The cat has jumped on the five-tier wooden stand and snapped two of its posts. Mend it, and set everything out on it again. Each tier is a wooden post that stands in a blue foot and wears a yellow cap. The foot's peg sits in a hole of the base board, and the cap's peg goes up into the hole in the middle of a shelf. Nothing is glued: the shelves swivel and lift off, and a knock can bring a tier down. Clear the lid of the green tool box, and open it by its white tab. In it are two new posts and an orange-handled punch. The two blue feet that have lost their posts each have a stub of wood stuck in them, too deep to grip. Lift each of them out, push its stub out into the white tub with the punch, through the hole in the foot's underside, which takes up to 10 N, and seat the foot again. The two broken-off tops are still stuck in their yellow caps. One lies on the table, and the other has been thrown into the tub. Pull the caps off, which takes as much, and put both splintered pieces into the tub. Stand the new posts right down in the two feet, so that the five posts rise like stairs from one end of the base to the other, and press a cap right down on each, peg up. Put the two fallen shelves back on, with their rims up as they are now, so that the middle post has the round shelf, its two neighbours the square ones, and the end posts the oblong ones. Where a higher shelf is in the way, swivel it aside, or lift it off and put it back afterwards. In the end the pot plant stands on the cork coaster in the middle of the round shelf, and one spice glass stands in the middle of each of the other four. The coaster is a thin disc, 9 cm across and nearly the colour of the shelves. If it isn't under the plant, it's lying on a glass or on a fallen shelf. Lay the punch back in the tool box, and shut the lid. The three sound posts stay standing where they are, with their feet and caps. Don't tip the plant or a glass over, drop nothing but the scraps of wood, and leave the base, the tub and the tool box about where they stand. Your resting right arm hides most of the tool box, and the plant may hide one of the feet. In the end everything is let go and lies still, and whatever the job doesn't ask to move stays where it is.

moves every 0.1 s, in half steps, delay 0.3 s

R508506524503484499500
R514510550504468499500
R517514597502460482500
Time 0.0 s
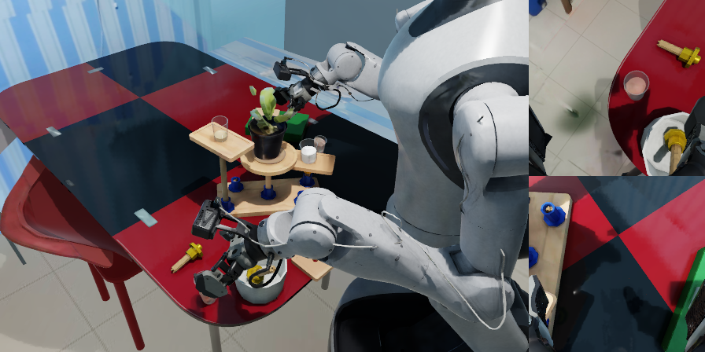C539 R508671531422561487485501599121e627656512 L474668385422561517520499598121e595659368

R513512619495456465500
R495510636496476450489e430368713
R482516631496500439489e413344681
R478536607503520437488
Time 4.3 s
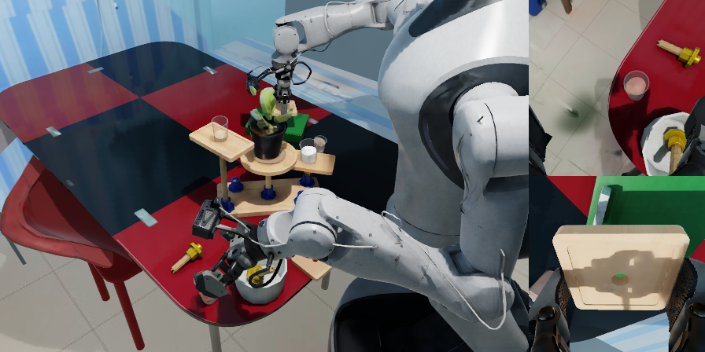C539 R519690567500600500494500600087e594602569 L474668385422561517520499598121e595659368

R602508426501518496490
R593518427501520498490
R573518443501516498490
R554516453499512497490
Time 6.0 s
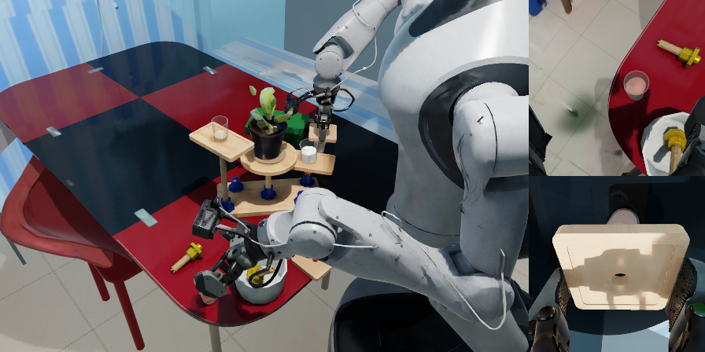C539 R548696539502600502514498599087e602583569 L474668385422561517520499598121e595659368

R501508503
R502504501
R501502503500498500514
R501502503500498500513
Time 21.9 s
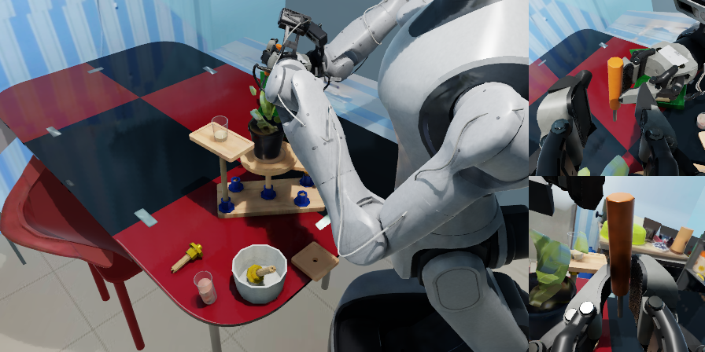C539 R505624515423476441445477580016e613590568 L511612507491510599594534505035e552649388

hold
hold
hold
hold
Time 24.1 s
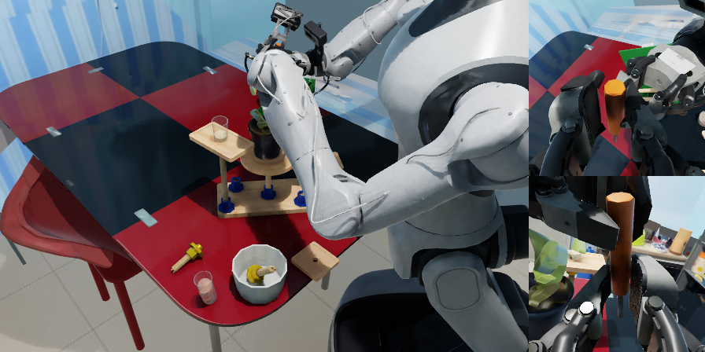C539 R505624515423476441446476580016e613590568 L510615519502516599593536492017e539638392

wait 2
R503500499500500500517
R503500499500500500517
R500500500500500500515
hold
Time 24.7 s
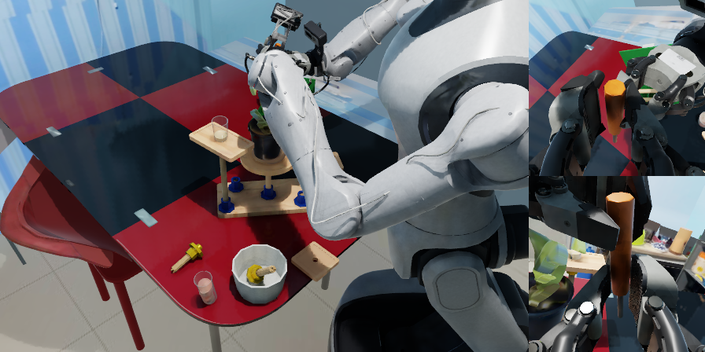C539 R505624515423476441446476580016e613590568 L510615519502516599593536492017e539638392

R519508519
R539514535
R539520539490506486500 Le488490492
R529520533480510474500 Le486490491
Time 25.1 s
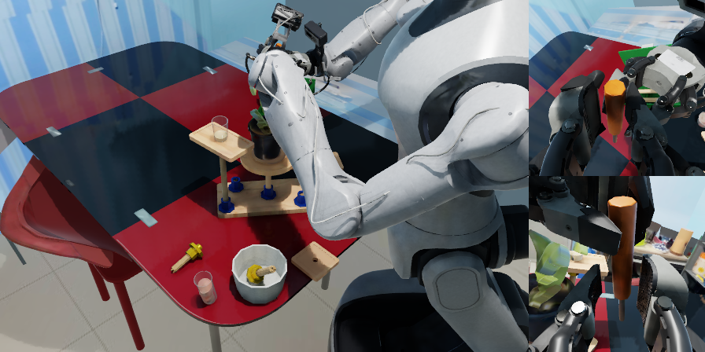C539 R506624515424475440445476580031e613589568 L510615519503516599593536492017e539638392

R510522514469514462500 L499494485503498486490
R495528502463516453500 L502484471509494469490
R487536489460514452500 L498472451515490452490
R483544488460514452500 L500466441517488440490
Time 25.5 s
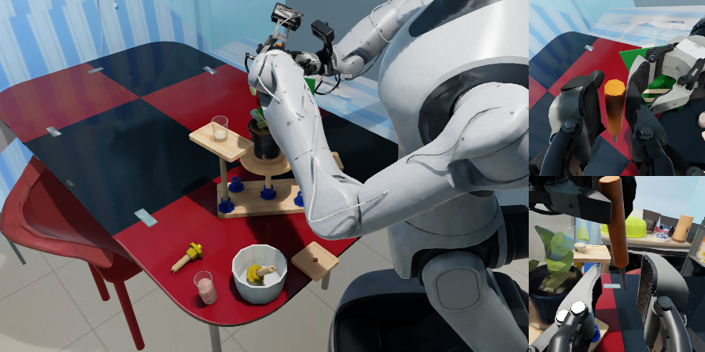C539 R511627522418479446447491584031e618586567 L510614518503516599594534492017e539638390

R480552485460514452500 L495466430518486436490
R477554481458514451500 L492468425518486436490
R473556480458514451500e471504511 L484476414516484436490
R474556478459514454500e466508512 L477480407516484436490
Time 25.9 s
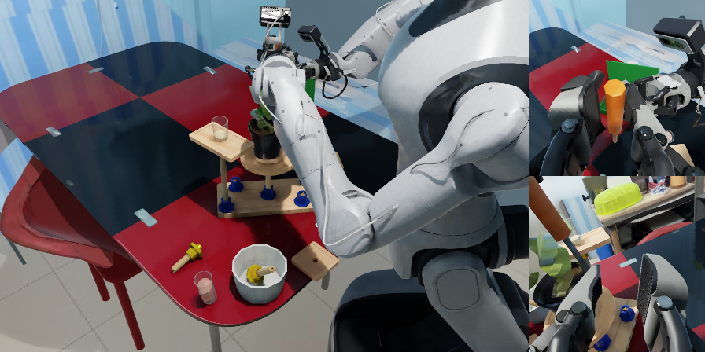C539 R508636521408497460462533586031e620584566 L510609509499505600600500501017e545645387

R474560476459514454506 L466498393514480437490e571536474
R474560478459514454506 L457512381509480438490e569532473
R473556480459514454507 L450530377505480443490
R471554481459514454500 L446540377502480452490
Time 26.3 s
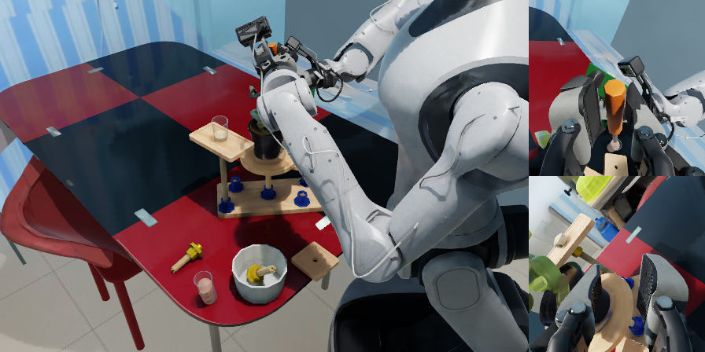C539 R503649519407520469490567574032e615586567 L507604491488497599589455509017e557653382

R469554487460516456505 L445554379497480459490
R468552489460516456500 L444558383496482463490
R472552488459512454500 L445566385493482466490
R470550489459512454500 L444570387492482468490
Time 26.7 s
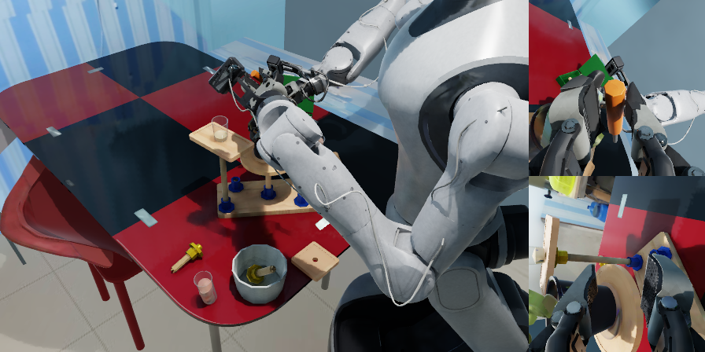C539 R498664516416545470529584546040e607591569 L495612464472502596560423519017e569657374

R468548493460512456500 L446574388490484469490
R469546491458510456500 L448576389489484471490
R471550492459514454500 L450576389488482473490e504492457
R467552491463518453500 L452578390489482471490
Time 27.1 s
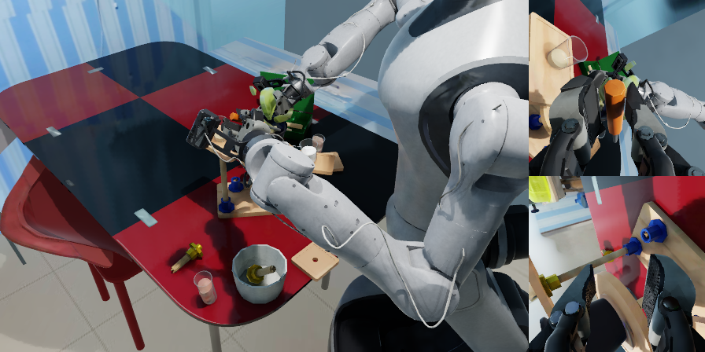C539 R494675513430561462558579520042e600596570 L486624444464513592541413528017e573658366

R470554483465522454500 L452576390491482471490
R469554479468526453500 L450576387490482473490
R474554472468524451500 L452574388489482471490e488474438
R476550466466522452500e442556471 L452572388489482471490e480470436
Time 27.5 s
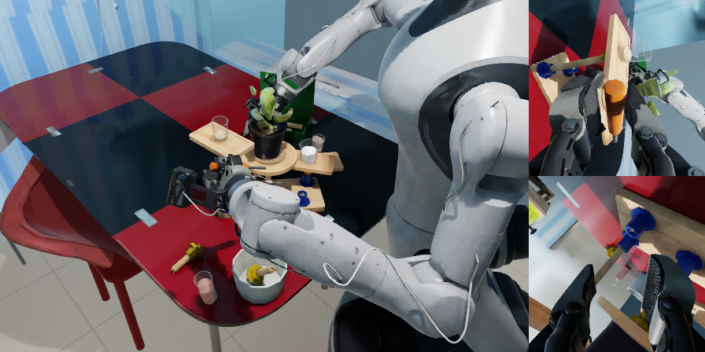C539 R490686511448569450583556492042e588603569 L477640421457527586520410538017e574656358

R478542460465522454500e449556470 L451570385488482473490
R484538454465524456500 L453570386491482471490
R490528456474516465500 L452566388490482473490
R491518465483512475500 L454564391490482473490
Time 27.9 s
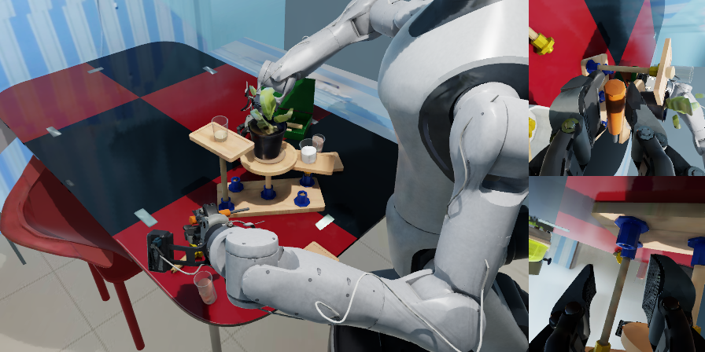C539 R486695505464572440593519467042e576611565 L468655399454542578497411546017e572652348

R494508481491506488500 L462548415493484478490e470462460
R498504495 L473536438495488483490e477466464
L486518468496496492490
L493504489
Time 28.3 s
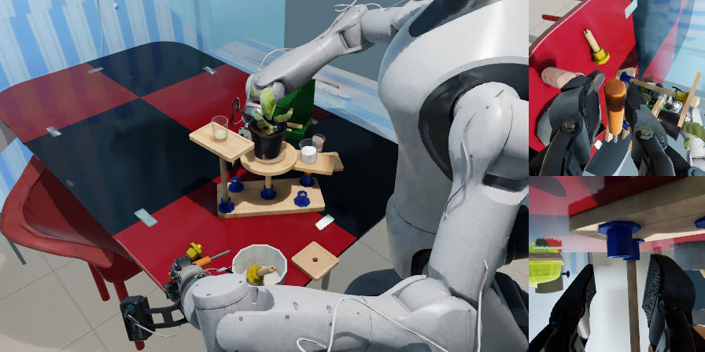C539 R485700497473568432589492456042e569618560 L460669377454555569476417550017e566646342

L496496501
hold
L498496499
L498496499
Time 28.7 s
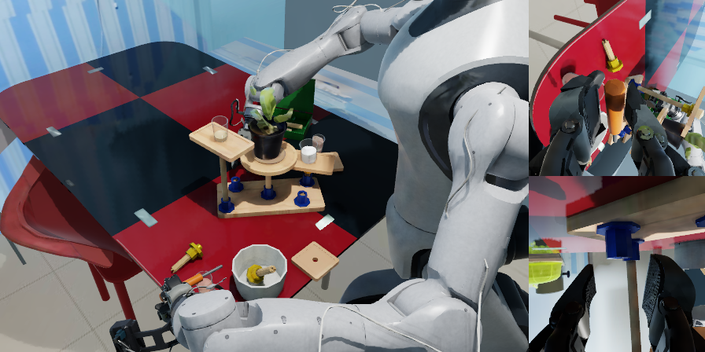C539 R485700497473568432589491456042e569618560 L457673371455559567470419551017e564643338

hold
hold
hold
hold
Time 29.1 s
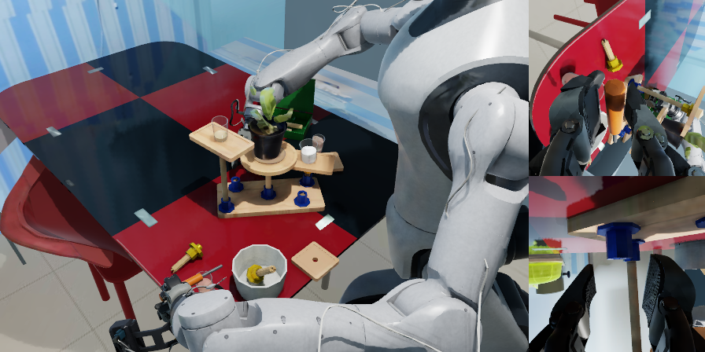C539 R485700497473568432589491456042e568619559 L457672372455559567470419551017e564643338

R493514483
R486530468
R485530459
R488522462
R488514473
R493510478
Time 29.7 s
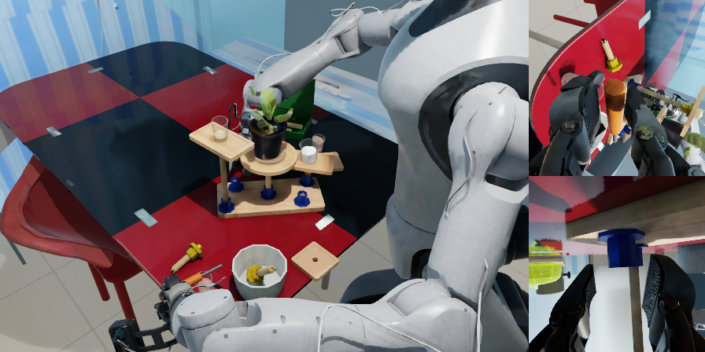C539 R482703494473568432589491456042e566620558 L457672371455559567470419551017e563643338

R497506490
R499504496
R500504500501500498460
R503502499501500498460
